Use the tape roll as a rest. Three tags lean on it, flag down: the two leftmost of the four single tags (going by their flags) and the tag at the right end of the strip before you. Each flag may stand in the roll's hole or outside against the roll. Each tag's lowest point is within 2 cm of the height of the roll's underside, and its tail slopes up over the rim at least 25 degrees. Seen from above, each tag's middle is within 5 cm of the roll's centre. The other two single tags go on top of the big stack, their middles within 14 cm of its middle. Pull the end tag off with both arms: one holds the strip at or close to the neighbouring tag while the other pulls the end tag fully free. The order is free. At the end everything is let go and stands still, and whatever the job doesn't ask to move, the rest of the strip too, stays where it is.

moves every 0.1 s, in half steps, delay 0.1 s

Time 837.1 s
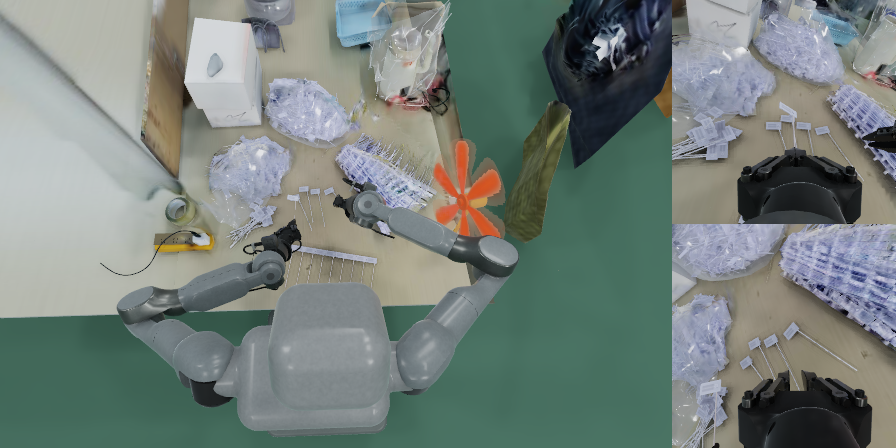C569 R504808388469585542586544474019e605732310 L464802370513563577594468510001e370756281

Re501514496 L433462500489482494500
Re499516494 L429464502491482495500e477480474
L432468502491482495500e478480473
L458482502494488498500
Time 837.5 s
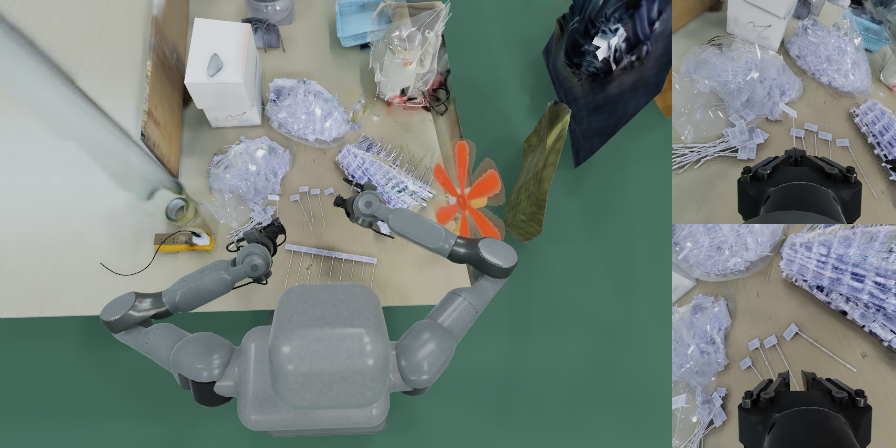C569 R504808388469585542586544474019e605733309 L450796369507569572590465525001e365751277

R499506504501494498500 L455484505494490498500
R499510507504488495500 L438484504491486495500
R503514510505488494500 L420476511492482497500
R501516511506484492500 L423484510491482495500
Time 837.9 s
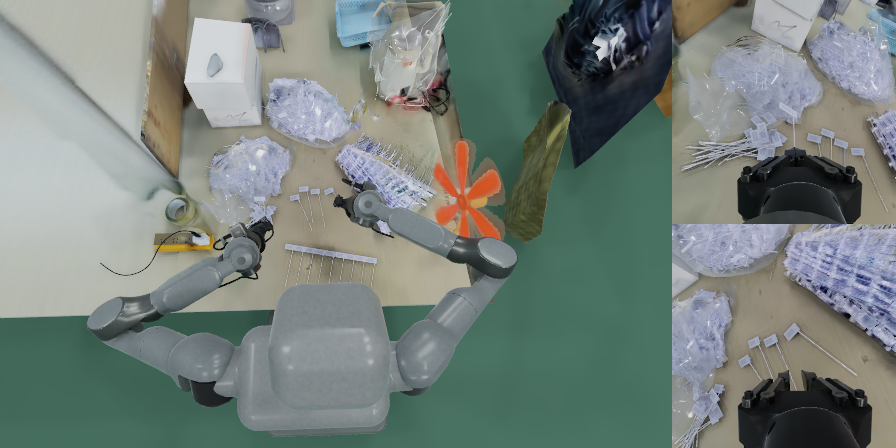C569 R504810389469585542589542481019e605733310 L440793369503574568587464535001e361746273

R502516514506482489500 L420486513492482497500
R503518515506482489500 L422488515491484498500
R500516516507480491500 L422492515490484497500
R503518515506480489500 L418492516492484497500
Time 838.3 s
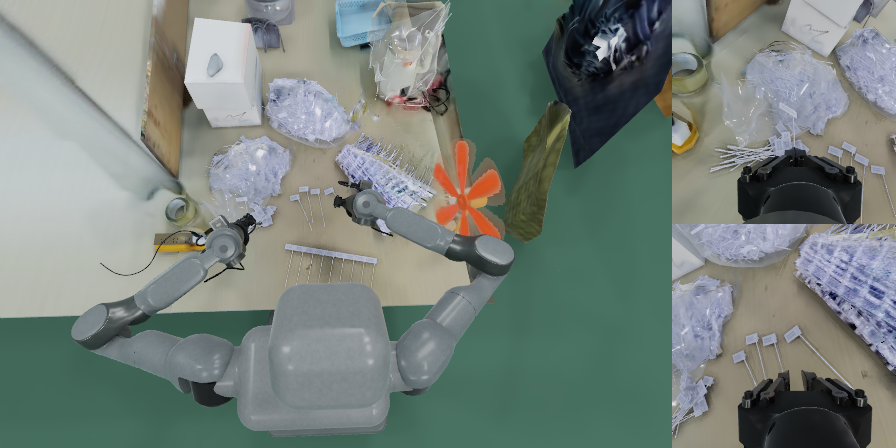C569 R504813391469585542593536496019e603733311 L425792371498579561581465548001e358740268

R503518515506482489500 L418492516492484497500
R498510512504490495500 L448494510496490499500
R498512509504488495500 L450494511496490499500
R502514514506482492500 L437496509492488497500
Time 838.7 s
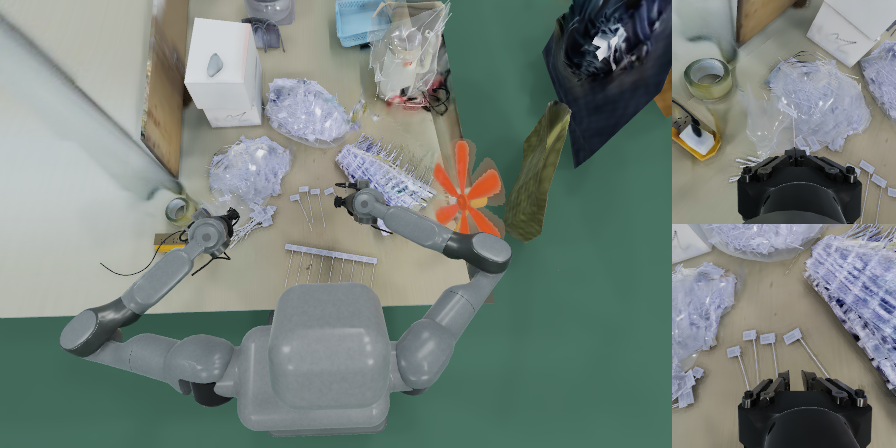C569 R505816393469586541595531508019e602732312 L414792372495582557576466555001e356736265

R504518514506482489500 L416492515492482497500
R503518515506482489500 L418494516491482495500
R500518516506480489500e489478517 L419496515490484497500
R503518515506480489500e488472518 L416494515491484498500
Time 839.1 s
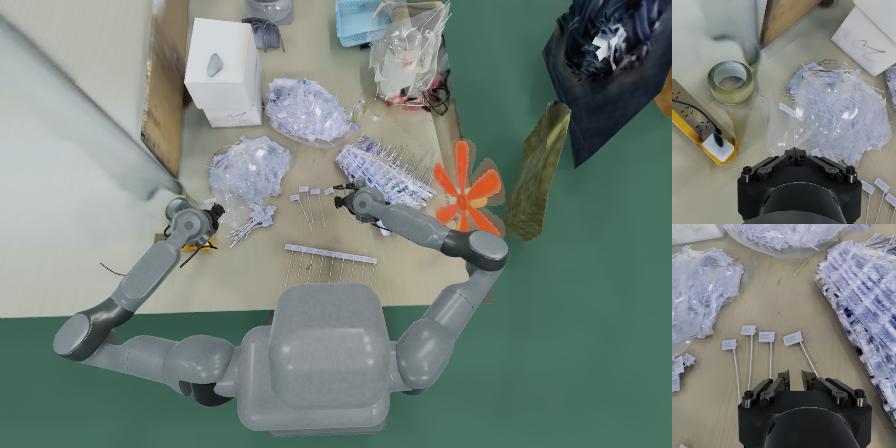C569 R505820396469586541595523522019e601731314 L399792374492586550568468566001e355733264

R505516517509480489500 L421502522490482497500
R502516517509480489500 L423510526488480496500
R503520512506480489500 L428514530489480494500
R502518514506480489500e483466522 L430520534489480494500
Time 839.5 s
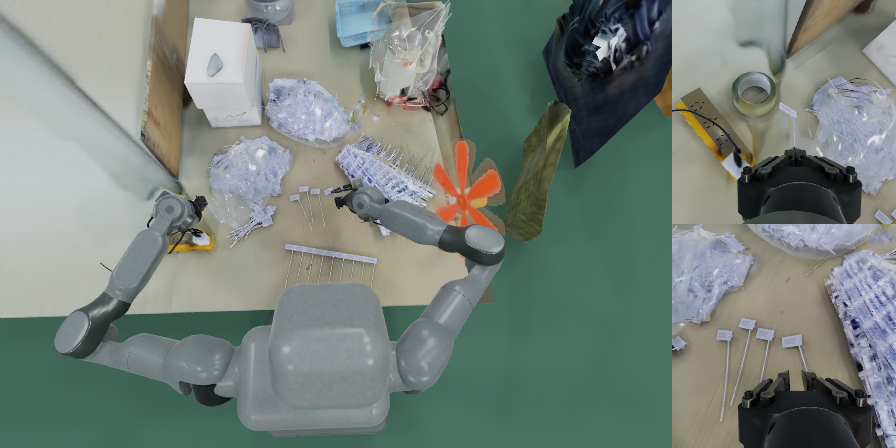C569 R506824399470586541591514538019e598727317 L385794378489590541559472576001e356734267

R503516515506482489500e481458523 L439524535489482494500
R505510517506484489500 L449524531491484495500
R503508512505488494500 L460518524492486497500
R501508508504490495500 L469516519494490498500
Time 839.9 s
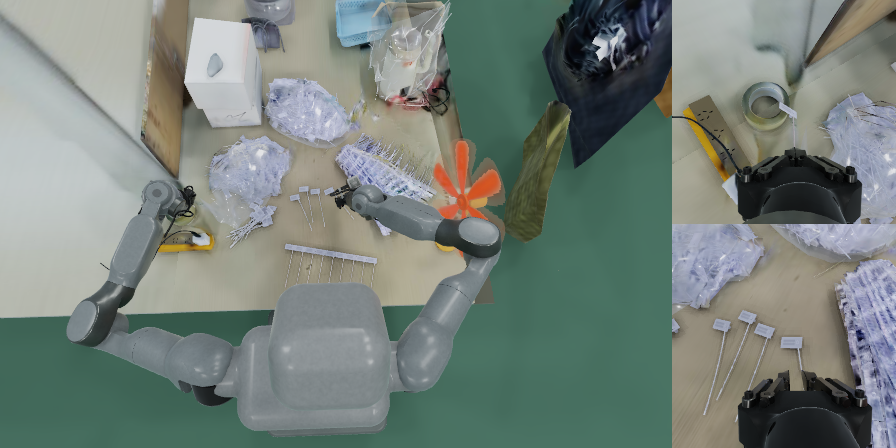C569 R506827401471586541587507549019e595723320 L375799384488593534549476584001e359738273

R502508507502492497500e485468516 L473512517494492498500
R501504506502494497500e482460516 L476510514496492499500
R505502507502496494500 L480508512498492499500e503490515
R501500506501496498500 L483506509498494499500e500486513
